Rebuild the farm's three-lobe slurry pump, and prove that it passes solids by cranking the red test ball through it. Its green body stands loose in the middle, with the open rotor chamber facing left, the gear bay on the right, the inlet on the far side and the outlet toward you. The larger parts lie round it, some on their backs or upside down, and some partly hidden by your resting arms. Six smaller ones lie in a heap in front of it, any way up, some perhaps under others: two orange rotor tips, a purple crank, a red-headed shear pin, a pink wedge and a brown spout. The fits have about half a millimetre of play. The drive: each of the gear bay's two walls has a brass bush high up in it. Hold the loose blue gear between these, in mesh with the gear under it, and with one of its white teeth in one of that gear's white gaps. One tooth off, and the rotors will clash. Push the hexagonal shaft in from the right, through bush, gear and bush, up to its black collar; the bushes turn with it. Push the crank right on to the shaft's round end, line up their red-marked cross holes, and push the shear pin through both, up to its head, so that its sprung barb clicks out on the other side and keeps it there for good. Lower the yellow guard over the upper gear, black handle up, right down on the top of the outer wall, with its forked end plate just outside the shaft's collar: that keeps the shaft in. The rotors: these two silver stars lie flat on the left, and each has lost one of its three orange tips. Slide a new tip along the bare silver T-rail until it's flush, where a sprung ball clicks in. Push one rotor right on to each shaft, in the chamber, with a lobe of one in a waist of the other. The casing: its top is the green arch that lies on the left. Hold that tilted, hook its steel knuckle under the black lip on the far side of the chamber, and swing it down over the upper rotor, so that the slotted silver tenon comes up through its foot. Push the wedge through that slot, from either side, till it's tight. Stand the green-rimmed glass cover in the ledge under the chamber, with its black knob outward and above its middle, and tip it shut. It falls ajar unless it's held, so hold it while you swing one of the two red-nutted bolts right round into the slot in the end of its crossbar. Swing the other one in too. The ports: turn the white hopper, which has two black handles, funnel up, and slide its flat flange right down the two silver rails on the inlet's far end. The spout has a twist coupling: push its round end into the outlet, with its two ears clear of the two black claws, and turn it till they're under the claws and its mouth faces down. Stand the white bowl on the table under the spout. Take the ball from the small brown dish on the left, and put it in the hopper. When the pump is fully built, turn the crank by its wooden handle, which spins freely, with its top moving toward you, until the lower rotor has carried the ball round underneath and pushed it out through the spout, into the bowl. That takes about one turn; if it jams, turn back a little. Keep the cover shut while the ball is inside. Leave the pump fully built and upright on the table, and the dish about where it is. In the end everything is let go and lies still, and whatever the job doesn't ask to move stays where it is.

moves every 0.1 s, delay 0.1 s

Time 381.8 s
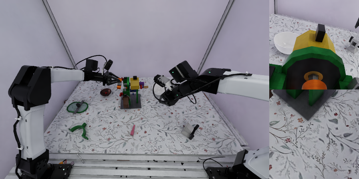C542 R534602341462582542572497570048 L474598380598519498503476403026

hold
L503502501
L506503502
L509503502
L511502503
L510501504
L509500505
L506499506501497500490
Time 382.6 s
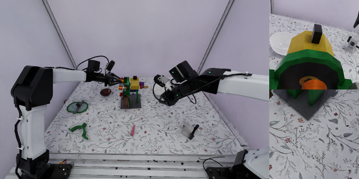C542 R534602341462582542572497570048 L477599378598519496501476403026

L504499506501497500490
L503500505501497500490
L503501505
L502503504
L502505502
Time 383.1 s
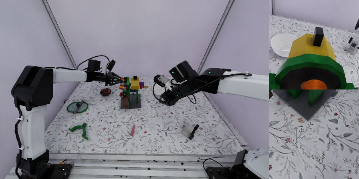C542 R534602341462582542572497570048 L478598379598519497502476403026

L502507502
L501509501
L501510501
L501511501
L503510501
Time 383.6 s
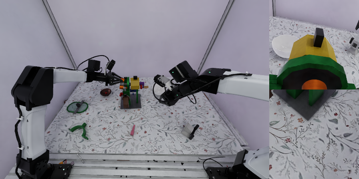C542 R534602341462582542572497570048 L478598379598518498502478402026

L504509500498498502490
L504510500498498500490
L504512500498497498490
L504512500498497496490
L503511499498497495490
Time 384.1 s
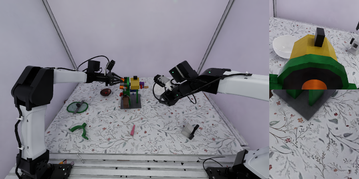C542 R534602341462582542572497570048 L478599380599517499503478402026

L503507499498497494490
L502506499498498493490
L502506499498498493490
L502506499497498492490
L501506498497498492490
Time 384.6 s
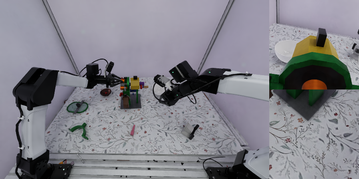C542 R534602341462582542572497570048 L478599380600509502503479402026

L500506498497498492490
L501505498497498494490
L501503499497498496490
L503501500496498498490
L504500502497498499490
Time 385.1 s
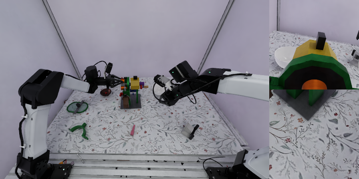C542 R534602341462582542572497570048 L478599380600502502503479402026

L504501502497498499490
L503501502
L503500502
L503501502
L503500502
